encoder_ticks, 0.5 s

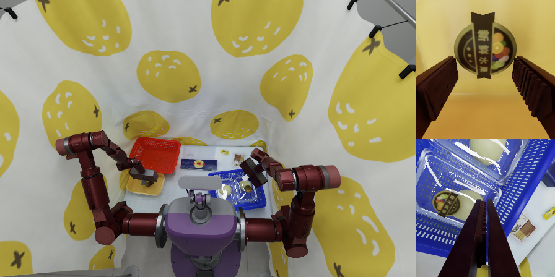R joints 82 99 90 118 -141 -37 25, 319 -238 192, 9 25 -96, 78 59 22, 0. L joints 122 -78 -76 -118 -6 -14 30, 318 402 55, -4 0 -100, 10 99 0, 49. Camera -116 -42 1310, 54 3 -84, 4 -100 -1
2980,3171,3069,3391,442,1629,2328,0,3438,1164,1178,707,1978,1888,2394,49

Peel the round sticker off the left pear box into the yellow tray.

2980,3171,3069,3391,442,1629,2328,0,3496,1191,1176,714,1959,1933,2422,45
